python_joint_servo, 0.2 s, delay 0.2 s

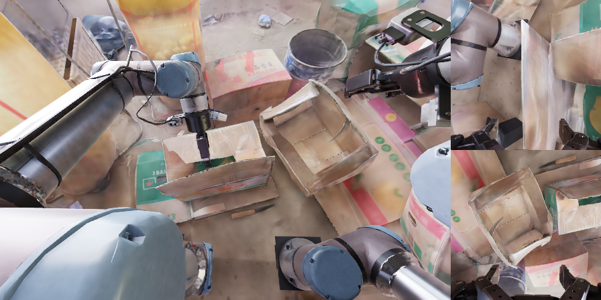R joints -72 -54 -111 -78 83 18, 374 -305 616, 48 2 -88, 0 100 2, 88. L joints -90 -95 -108 -108 81 80, 303 75 370, -64 -16 -75, 73 17 -66, 88. Camera 75 0 941, 43 2 -90, 2 -100 -2
right.servo_j([-1.254, -0.937, -1.944, -1.354, 1.440, 0.308])
right.gripper.move(0.088)
left.servo_j([-1.576, -1.653, -1.881, -1.880, 1.422, 1.402])
left.gripper.move(0.088)

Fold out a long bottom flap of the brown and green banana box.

left.servo_j([-1.635, -1.484, -2.061, -1.300, 1.540, 1.303])
